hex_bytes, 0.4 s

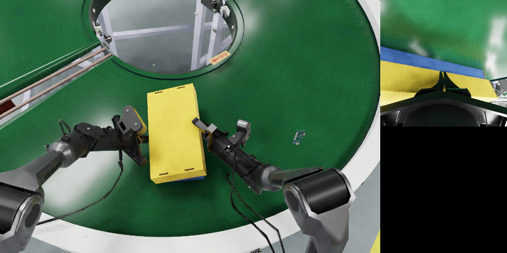R 65 755 415, -67 13 73, -23 -97 -4, 57. L -87 800 393, 59 72 37, -53 0 85, 0. Camera 850, 5 88 48, 100 -5 0

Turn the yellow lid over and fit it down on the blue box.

8237AC6BC8538197CC5257FD7F88007F98007F9FFF
